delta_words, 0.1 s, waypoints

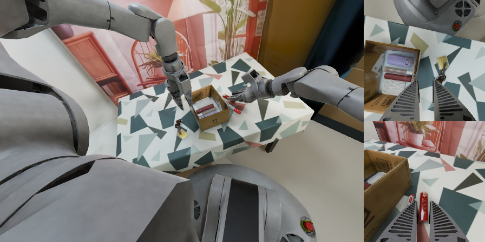R 149 607 597, -48 65 58, 76 -2 65, 30. L -93 506 483, 3 100 -4, -89 1 -46, 34. Base. Head 25 54. Camera 643, -17 78 60, 98 22 0

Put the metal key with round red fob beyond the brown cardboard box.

R up 2 tipaway 0 close 1 L away 1 tipaway 0 open 1 B500500500 E500498
